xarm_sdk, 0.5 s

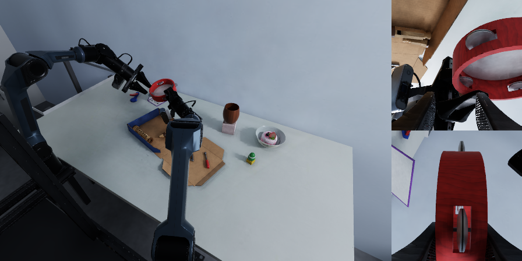R 506 101 156, 42 90 4, -26 8 96, 34. L 446 173 200, 34 -61 -72, 94 24 24, 35. Camera -109 -429 657, 63 39 -67, 52 -85 0
right.set_servo_cartesian([505.7, 100.6, 156.2, 87.5, 15.8, 154.2])
right.set_gripper_position(292)
left.set_servo_cartesian([445.6, 173.2, 200.3, 161.2, 40.9, 91.9])
left.set_gripper_position(300)

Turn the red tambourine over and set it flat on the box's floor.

right.set_gripper_position(189)
left.set_servo_cartesian([460.9, 143.5, 169.5, 161.3, 42.8, 94.2])
left.set_gripper_position(304)
